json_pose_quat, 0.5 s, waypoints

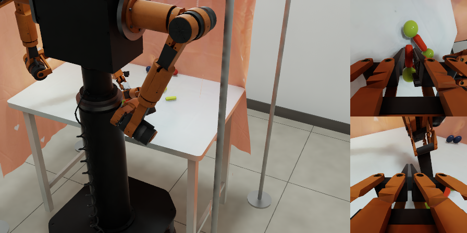R 335 143 51, 53 68 -51, 79 -62 0, 0. L 371 119 26, -12 -62 -78, -61 -57 55, 17. Camera -1054 -867 1056, 74 39 -55, 47 -88 0
{"right": {"position": [0.335, 0.143, 0.051], "rotation": [0.217, -0.782, -0.380, -0.444], "gripper": 0.000}, "left": {"position": [0.371, 0.119, 0.026], "rotation": [0.331, 0.885, -0.322, 0.055], "gripper": 0.017}}

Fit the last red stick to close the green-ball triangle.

{"right": {"position": [0.336, 0.140, 0.055], "rotation": [0.213, -0.784, -0.385, -0.438]}, "left": {"position": [0.372, 0.119, 0.029], "rotation": [0.332, 0.885, -0.322, 0.054], "gripper": 0.012}}
